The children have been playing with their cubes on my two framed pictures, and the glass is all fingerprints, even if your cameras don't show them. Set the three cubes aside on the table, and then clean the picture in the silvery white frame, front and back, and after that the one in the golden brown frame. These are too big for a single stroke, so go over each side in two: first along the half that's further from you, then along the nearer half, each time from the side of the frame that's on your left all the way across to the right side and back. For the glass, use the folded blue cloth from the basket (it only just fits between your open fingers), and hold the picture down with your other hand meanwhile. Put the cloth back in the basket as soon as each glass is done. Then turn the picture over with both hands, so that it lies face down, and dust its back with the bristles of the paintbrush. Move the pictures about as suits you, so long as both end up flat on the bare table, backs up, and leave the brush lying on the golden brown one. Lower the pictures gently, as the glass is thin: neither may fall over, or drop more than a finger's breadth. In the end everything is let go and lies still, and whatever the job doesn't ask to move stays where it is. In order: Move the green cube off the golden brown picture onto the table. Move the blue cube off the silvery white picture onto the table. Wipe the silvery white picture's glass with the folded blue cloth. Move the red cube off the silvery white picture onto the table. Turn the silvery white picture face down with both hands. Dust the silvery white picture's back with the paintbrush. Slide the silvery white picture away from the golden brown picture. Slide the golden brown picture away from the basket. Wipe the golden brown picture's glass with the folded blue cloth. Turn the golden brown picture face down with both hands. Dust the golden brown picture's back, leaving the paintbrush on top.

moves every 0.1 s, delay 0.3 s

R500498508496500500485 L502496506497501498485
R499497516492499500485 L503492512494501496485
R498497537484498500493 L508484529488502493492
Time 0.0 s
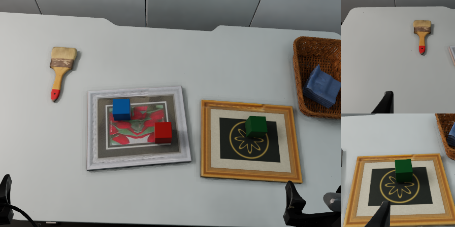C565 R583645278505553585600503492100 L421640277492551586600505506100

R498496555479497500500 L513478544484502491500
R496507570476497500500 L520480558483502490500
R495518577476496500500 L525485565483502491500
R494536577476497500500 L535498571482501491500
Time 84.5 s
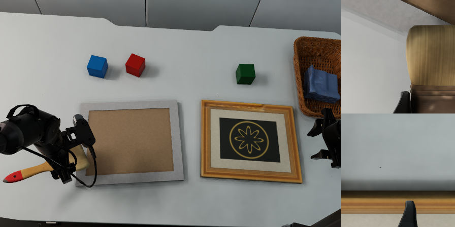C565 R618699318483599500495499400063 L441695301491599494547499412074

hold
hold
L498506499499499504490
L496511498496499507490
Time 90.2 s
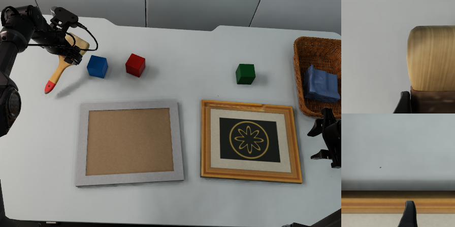C565 R618699318483599500495499400063 L431696389517595526586499449074

L498534510504500499490
L499527506
L499521505
L499513504
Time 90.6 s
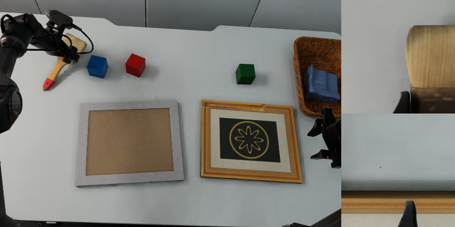C565 R618699318483599500495499400063 L429705394518593531587499450074

L499510504
L499508504
L499507504
L499507504
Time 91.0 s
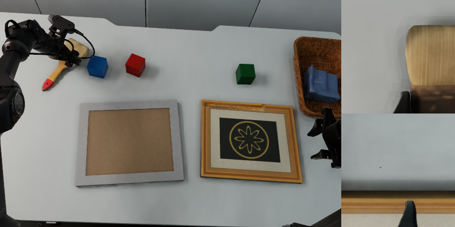C565 R618699318483599500495499400063 L429708394518593531587500450074

L499507504
L499506503
L499504503
L499502502
hold
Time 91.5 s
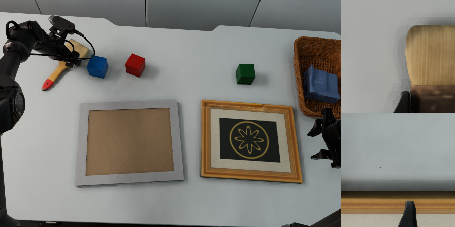C565 R618699318483599500495499400063 L429710394519593532587499450074

hold
hold
hold
hold
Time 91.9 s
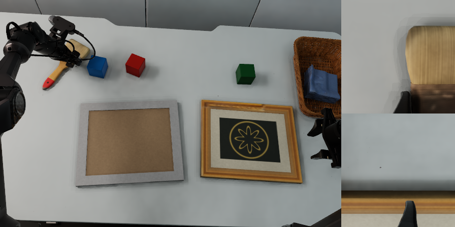C565 R618699318483599500495499400063 L429710395519592533587500451074

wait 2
R500501500500500500537 L499500499500500500527
R501501499500500500537 L499500499500500500527
R501500499500500500523 L499492499500500500522
L500481501500500500505
L507463500500501500500
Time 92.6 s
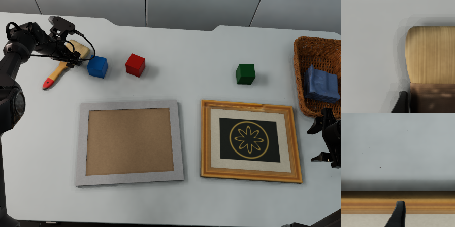C565 R618699318483599500495499400087 L429711395519592533587500451086

L513447499500503500500
L534441495500507501500
L555445490500511502500
L576459480498516503500
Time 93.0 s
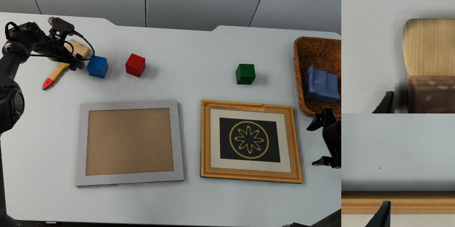C565 R618699318483599500495499400099 L429707393519593531587498451099

L587470473496519504500
L589480465495520504500
L586486460495519505500
L582489456495519505500
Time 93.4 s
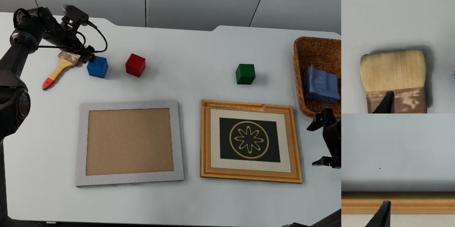C565 R618699317483599500495499400099 L449694390522594527579500438099

L580491453496519505500
L576494448496519505500
L573495445497520506500
L570497441497520506500
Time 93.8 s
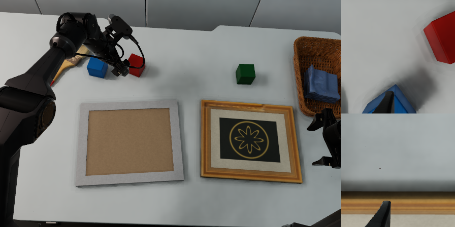C565 R618699317483599500495499400099 L477693376522596516563499422099

L567497438497520507500
L562499433498520507500
L559501430498520507500
L552503430499520507500
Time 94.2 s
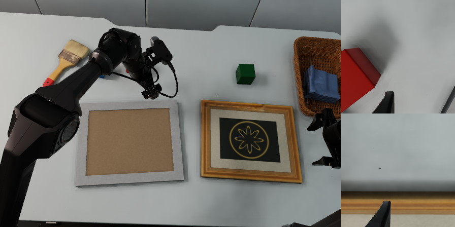C565 R618699317483599500495499400099 L498694361520598509546499411099

L547503431499519506500
L536503440500516505500
L528501450500514505500
L518498466501509503500
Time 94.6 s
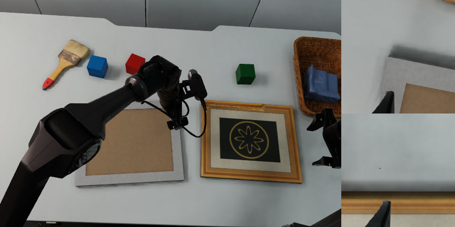C565 R618699317483599500495499400099 L517698338514599502524499403099

L512496479502506502500
L505496489501503502500
L503493497
L502492500
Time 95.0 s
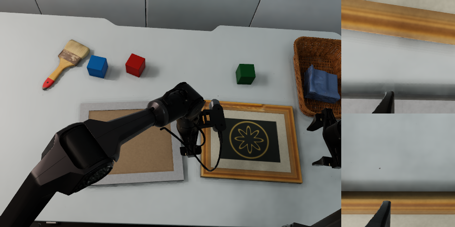C565 R618699317483599500495499400099 L526701322510600499509498400099

L502492500
L502492500
L503492500
L503493500
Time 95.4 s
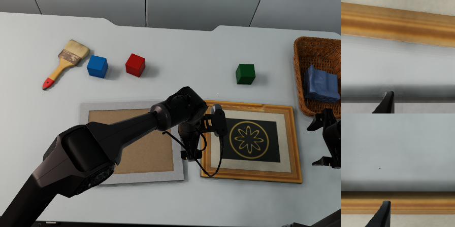C565 R618699317483599500495499400099 L527701321509600499507498400099

L501495499
L500497499
hold
hold
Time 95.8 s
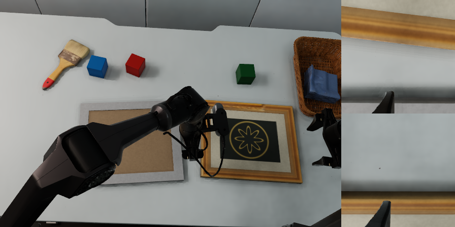C565 R618699317483599500495499400099 L527700321509600500507500400099

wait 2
L500507500
L500513500500500502500
R500510500 L500523500500500504500
R500519500 L500533499499500506500
R500528501 L500534500499500506500
R500533501 L499530500499500505500
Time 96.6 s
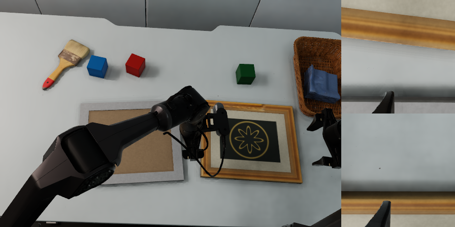C565 R618699317483599500495499400099 L528700321508600501507500400099

R499529501 L499523500500500504500
R499524501 L499519500500500503500
R498515501 L500514500
R498509501 L500510500
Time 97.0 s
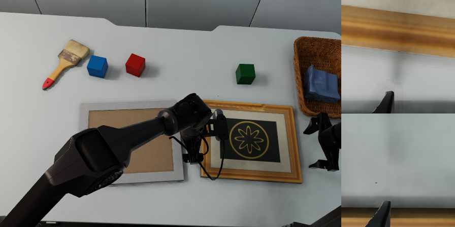C565 R619706317484599500496499400099 L528708321503600500507500400099

R494505500 L495507500499500502500
R489504500 L489506499499500503500
R481504501 L479507499499500506500
R475503502 L470506499499500508500
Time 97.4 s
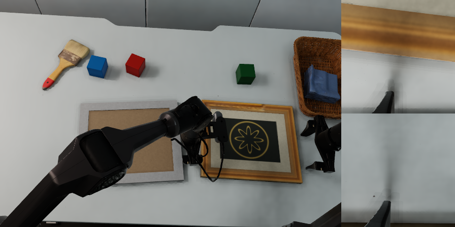C565 R619710317485599500496499400099 L528711321502600500507500400099

R469501504 L463504500499500509500
R467500504501500501500 L459504500499500510500
R463500503 L453505501499500510500
R460501502 L451506502499500509500
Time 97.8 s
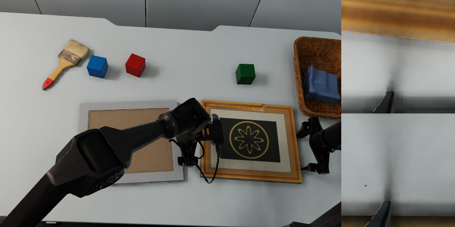C565 R614711317484599499496499400099 L523711319497600500506500400099

R458501501 L449506502499500507500
R457501501 L449506501499500505500
R456501500499500502500 L449506501499500504500
R455501500 L448505501499501503500
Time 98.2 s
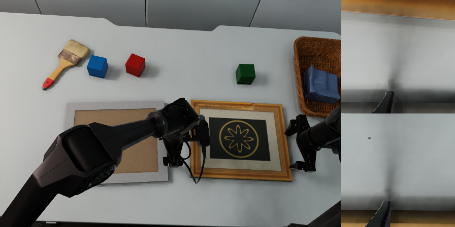C565 R605711318485599501497500400099 L511710319488599499506500400099

R452501500 L445505500499501503500
R450501500499500502500 L442506500
R448501499 L440507499
R448501499499500501500 L440506499500501502500
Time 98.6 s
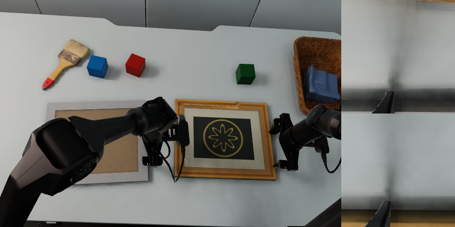C565 R592711319485599501498500400099 L496710318485599499506500400099

R448501499 L439506498
R448501499499500501500 L439505498499502501500
R448501499 L438506497499502501500
R448501498499499501500 L438506497499502502500
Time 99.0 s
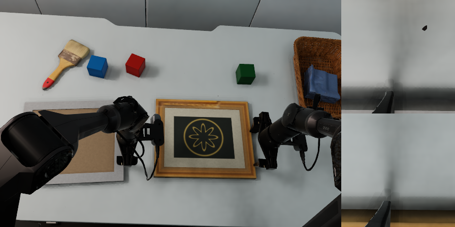C565 R577711319485599500500500400099 L478710318484599499506500400099

R447501499 L438506496499502502500
R447501501 L438505495499502501500
R448502502499499501500 L438505495
R449502502 L438504495499503501500
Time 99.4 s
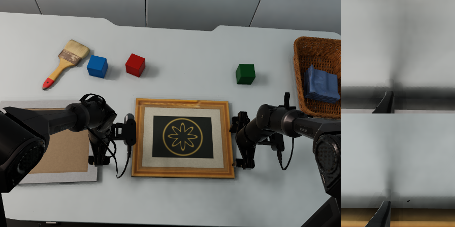C565 R559710319484599500500500400099 L458710318484599500505501400099

R455502501 L445504495499503501500
R461502500499499500500 L451504495499503501500
R473502498 L465504495
R481502498 L475504496
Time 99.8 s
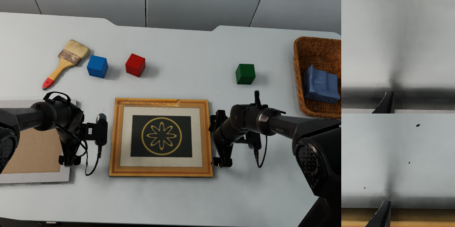C565 R545710320484599500501501400099 L441710318484599500504501400099

R490497497 L488498496
R496492497 L495493496
R501482497 L501484496
R504473498 L504477494
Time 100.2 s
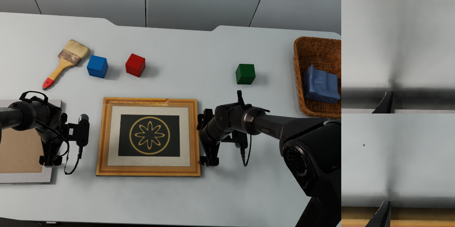C565 R538710320483599501501501400099 L431710318484599500503501400099

R504474499 L505479495
R504480500 L506483497
R502489500 L504492498
R501495500 L503497498
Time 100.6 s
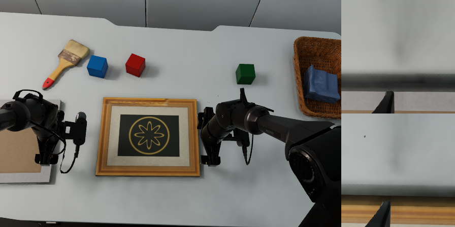C565 R538705319484599500502500400099 L430704317483598501502501400099

R500497500 L502500499
R500498501 L502501499
R500498501 L502501499
R500498501 L502501499
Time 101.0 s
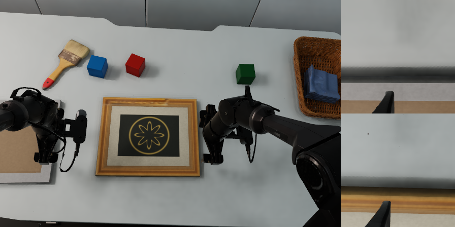C565 R538701319484599500503500400099 L431701317482598500502501400099

hold
hold
hold
hold
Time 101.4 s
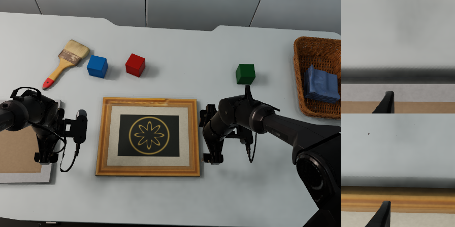C565 R538701319484599499503500400099 L431701317483599500502500400099

hold
R501492503501498500500 L501492499500499501460
R503484506501497500500 L502484498500498501460
R513477524505489498500 L512479495506492505460
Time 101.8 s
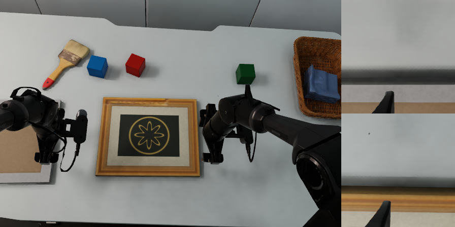C565 R538701319484599499502499400099 L431701317483599500502500400099

R523474540510482497500 L521479492512486508460
R540476558514473494500 L529487491519482508460
R551479568516468492500 L529495489522481508462
R562484569516465489500 L531502489524481502478
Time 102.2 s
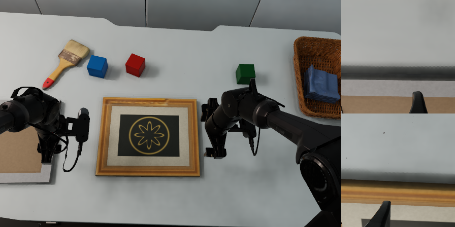C565 R540696324484599501507502400099 L435696316481598502505503400046

R568489566514465486500 L535505491526483497500
R574492559512465483500 L540508489525485490500
R577493554511466482500 L544509487524487486500
R582494547509466480500 L544511482519490483500
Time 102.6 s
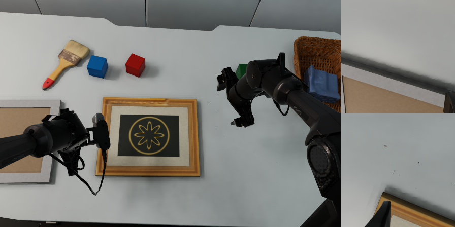C565 R560688350491598517543519412099 L446695311470593521525529408000

R586494542507467479500 L542513479516491481500
R589493534504468477500 L531514481510494484500
R591493529503469476500 L521513485506496488500
R590492520501471476500 L510509491502498494500
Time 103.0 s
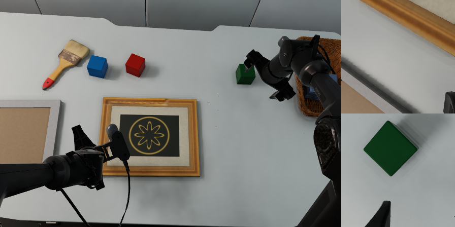C565 R584685365501597525571517432099 L459696307479589540540545420000

R588492514499473476500 L503506494500499497500
R575492508498477479500 L500505496
R564492504497481482500 L499505496
R543495502497486488500 L499505497
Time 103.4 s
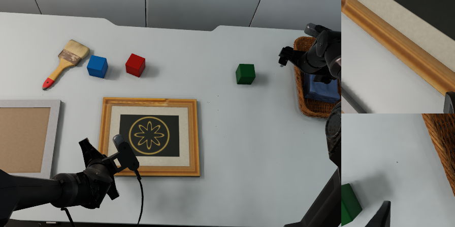C565 R617682374517594531592496462099 L467699303488588546550546426000

R528497502498490492500 L499505497
R513499502499494495500 L499504497
R505500503500496497500 L499502498
R501501503500497498500
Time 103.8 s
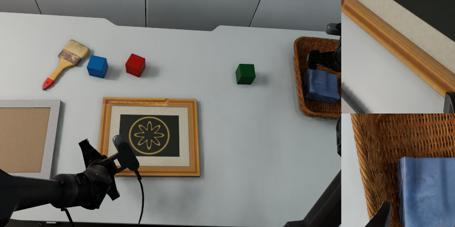C565 R634680374525591532595482476099 L467699303488588546550545426000

R500501503
R500501504
R500501504
R500500503
